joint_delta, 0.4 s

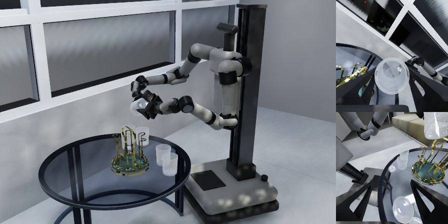R joints -12 46 -11 -106 19 11 -94, 415 -109 232, -30 85 -43, 95 25 -16, 90. L joints 4 10 15 -129 41 68 -42, 505 92 330, 52 -85 -6, -66 -45 60, 71. Camera 948 1706 901, -32 -88 -34, -94 34 0

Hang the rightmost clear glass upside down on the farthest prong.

R396496394576373325483501 L361438497589437624662460
